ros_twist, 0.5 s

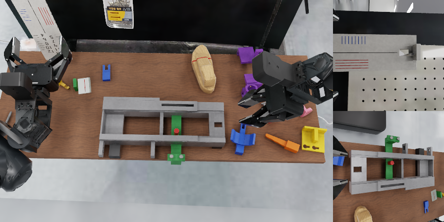R 487 -185 217, -1 58 -82, 100 3 0, 36. L 620 280 275, 98 7 20, 7 -100 1, 96. Camera 144 -27 936, 42 2 -91, 5 -100 0

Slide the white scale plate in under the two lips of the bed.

right_twist: {linear: {x: 0.000, y: 0.000, z: 0.000}, angular: {x: 0.00, y: 0.00, z: 0.00}}
right_gripper: {position: 0.036}
left_twist: {linear: {x: 0.016, y: 0.013, z: 0.006}, angular: {x: 0.00, y: -0.09, z: 0.00}}
left_gripper: {position: 0.096}
